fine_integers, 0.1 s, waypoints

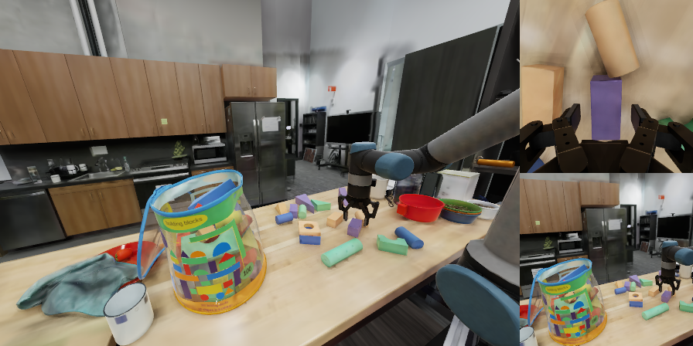R 393 -62 52, 0 0 -100, -97 -25 0, 58. Camera 116 563 431, 80 -53 -27, -57 -82 -7
39258,-6242,5222,24864,-19200,4,5800

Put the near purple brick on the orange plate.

39189,-6120,2991,24818,-19213,-36,1804
